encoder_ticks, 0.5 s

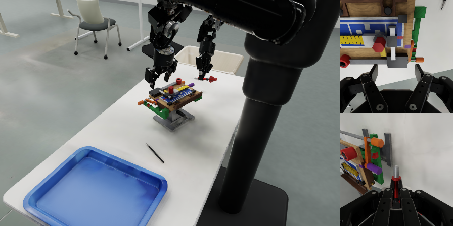R joints 67 -27 -31 60 -19 43 7, 310 -131 138, -15 62 -77, -22 -78 -59, 10. L joints -102 7 34 -81 18 -20 26, 393 107 196, 24 -10 -97, 29 96 -2, 73. Camera -76 807 677, 41 -69 -60, -86 -52 1
2816,1740,1691,2732,1828,2535,2132,10,885,2126,2440,1132,2256,1821,2347,73

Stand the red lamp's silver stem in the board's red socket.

2713,1715,1737,2676,2071,2629,2176,0,885,2126,2440,1132,2256,1821,2347,74
